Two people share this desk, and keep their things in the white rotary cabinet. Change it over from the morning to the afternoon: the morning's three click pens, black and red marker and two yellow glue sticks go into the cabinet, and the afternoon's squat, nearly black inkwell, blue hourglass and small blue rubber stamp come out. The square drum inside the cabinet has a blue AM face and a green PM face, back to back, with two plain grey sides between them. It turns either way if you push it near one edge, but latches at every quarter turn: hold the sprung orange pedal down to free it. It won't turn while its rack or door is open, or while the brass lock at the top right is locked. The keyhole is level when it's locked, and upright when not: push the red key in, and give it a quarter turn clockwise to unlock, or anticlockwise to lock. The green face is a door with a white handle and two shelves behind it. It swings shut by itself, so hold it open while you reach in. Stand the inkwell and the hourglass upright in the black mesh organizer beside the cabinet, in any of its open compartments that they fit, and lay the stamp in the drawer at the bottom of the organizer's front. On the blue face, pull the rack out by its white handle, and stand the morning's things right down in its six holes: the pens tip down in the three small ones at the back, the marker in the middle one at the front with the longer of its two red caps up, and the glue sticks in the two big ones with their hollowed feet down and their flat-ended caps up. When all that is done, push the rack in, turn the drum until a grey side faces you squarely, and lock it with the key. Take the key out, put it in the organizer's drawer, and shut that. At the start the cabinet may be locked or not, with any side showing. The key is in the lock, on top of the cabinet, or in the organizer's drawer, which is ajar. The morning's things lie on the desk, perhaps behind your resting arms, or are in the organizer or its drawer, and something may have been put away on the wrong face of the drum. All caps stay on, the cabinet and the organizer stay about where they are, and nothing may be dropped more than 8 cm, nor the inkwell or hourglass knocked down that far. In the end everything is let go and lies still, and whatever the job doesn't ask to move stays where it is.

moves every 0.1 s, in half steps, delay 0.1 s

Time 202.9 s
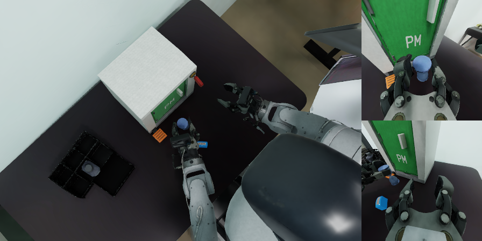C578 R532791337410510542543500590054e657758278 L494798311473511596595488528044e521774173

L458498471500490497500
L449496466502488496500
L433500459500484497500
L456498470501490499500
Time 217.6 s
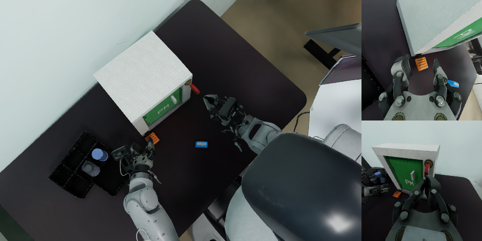C578 R514764325418503558558500582000e643770272 L459811293499547588581449528054e505773173

L458490499500528503500
L467492503500518503500
L476496506499512501500
L484500509499510499500
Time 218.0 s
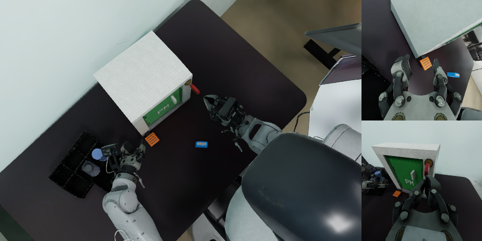C578 R514764325418504558558500582000e643770272 L453809293514546588585449513054e493770177

L480498511500508500500
L483500508499508501500
L486500505499508501500
L487498507499508501500
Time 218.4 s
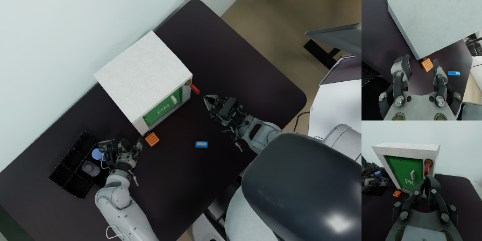C578 R515764325418504558558500582000e643770272 L451809295520546586586449507054e488768181

L484500507499508501500
L487500504500506500500
L492500500
L496502498
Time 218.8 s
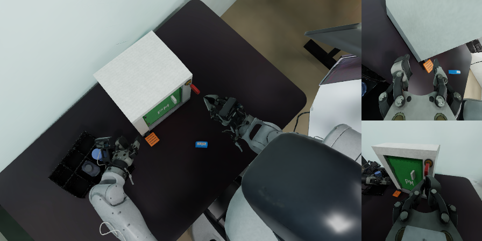C578 R515764325418503558558500582000e643770272 L449809296524546585586449503054e485766184

hold
hold
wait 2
R488500511 L500500497499500501504
R478500521
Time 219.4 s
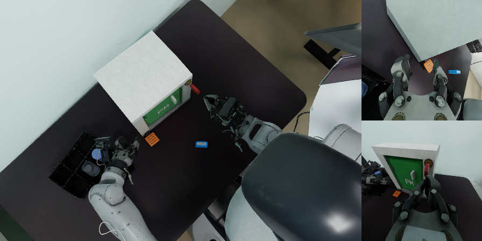C578 R515764325418503558558500582000e643770272 L448809296524546585586449503054e485766185

R480496522 L500500500500500500504
R484492515 L500504497500500500504
R487492510 L504504507
R488494508 L508502517500500500504
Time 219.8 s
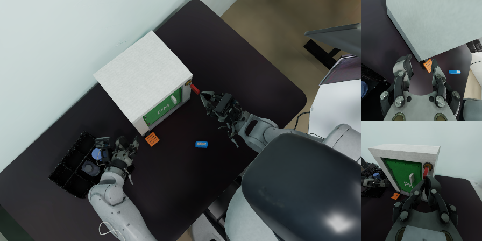C578 R511763328418503557557500582000e639772274 L448809296524547585586449503044e485766185

R490498510 L511500520500500500504
R493500507 L505498514500500500504
R501502499 L505500511500500500504
R506502494 L504500513500500500504
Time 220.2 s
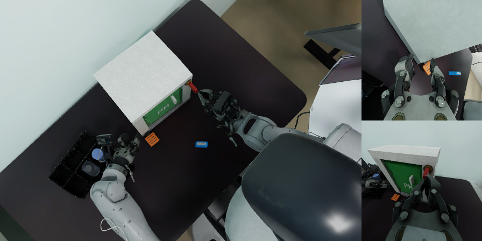C578 R510763329418503557557500582000e638773274 L450809299524547585586450503037e485766187

R509502492 L508500514501500499504
R510500490 L507500516501498499504
R510502490 L507500513500498500504
R506502494 L504500507500500500504e494496500
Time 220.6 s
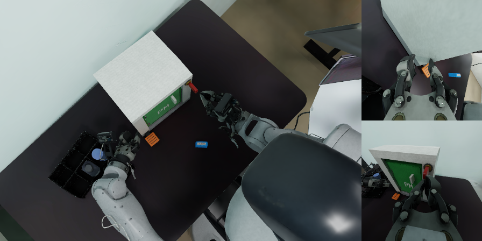C578 R511763328418503558558500582000e639772274 L451809301524547585586449504029e485767188

L503498506500500500504e493496498
L503498503500500500504
L501498501500500500504
L501498501500500500504
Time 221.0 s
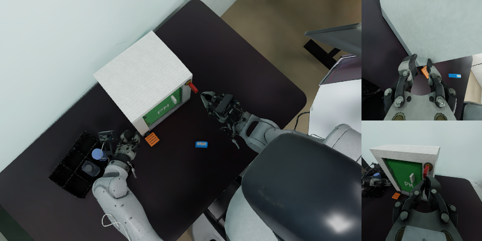C578 R512763327418503558558500582000e640771273 L451809302524547585586449504021e485766188

L500498500500500500504
L500498500500500500504
L499498501500500500504
L499498501500500500504
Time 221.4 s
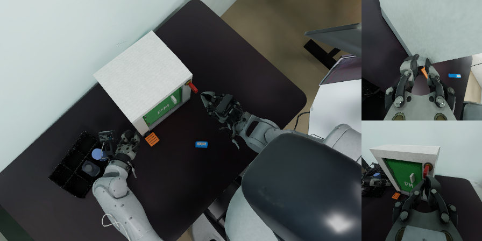C578 R512763327418503558558500582000e640771273 L451809302524547585586449504012e485766188

L500498500500500500504
L500500500500500500504
L500500500500500500504
L500500500500500500504
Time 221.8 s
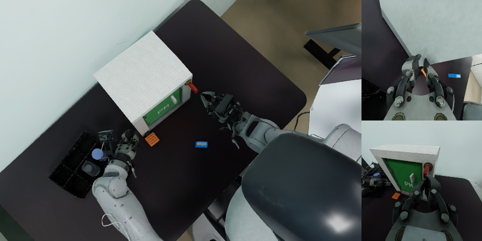C578 R512763327418503558558500582000e640771273 L451809302524547585586449504004e484766188

L500500500500500500504
L500500500500500500504
L500500500500500500504
hold
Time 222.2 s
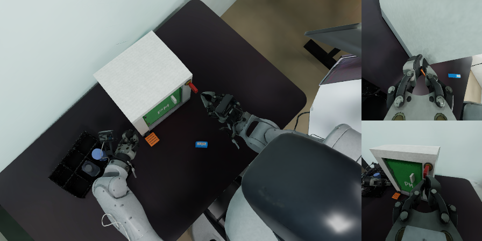C578 R512763327418503558558500582000e640771273 L451809302524547585586449504000e484766188

R500520497 L503500503
R502538496 L507500504
R502556496 L508500506
R502554496 L510498507
R489556500497492497500 L513500507
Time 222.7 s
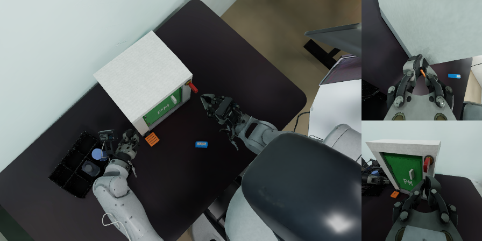C578 R512768327418503558558500582000e641771272 L452809303524547585586449504000e485766188

R479556506496486496500 L515500507
R487532512499492496500 L513500505
R495510510 L514500506
L518500508
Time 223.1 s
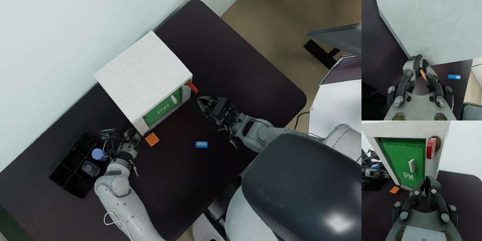C578 R510778327415506553553500585000e640771274 L453809303524548585586450504000e485767188

L524500511
L528498512
L532498514
L539498515
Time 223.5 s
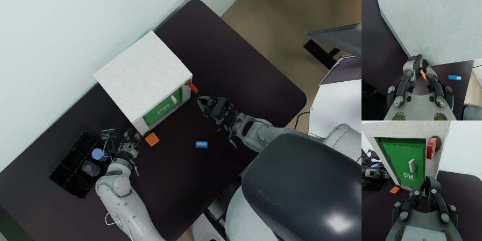C578 R510778327415506552552500585000e640771274 L453809303522548585587450506000e486767188

L543498517503504497500
L548498518504506496500
L553498521504506496500
L557498523504508496500
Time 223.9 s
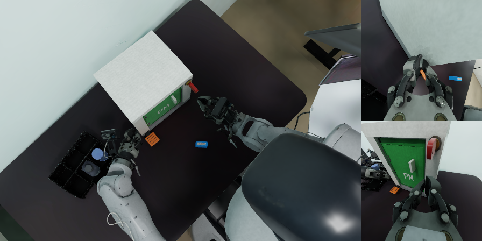C578 R509778327415506552552500585000e640771274 L453810304520549585587451508000e487767187

L551496516504508496500
L542494510504508496500
L537494504504508496500
L530496499503508497500
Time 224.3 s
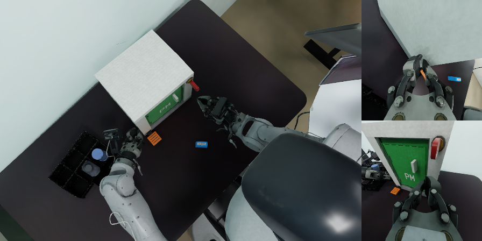C578 R509778327415506552552500585000e640771274 L455810304520548585587451507000e488768187

L524496496503508497500
L521496499503506497500
L520498503
L518498505
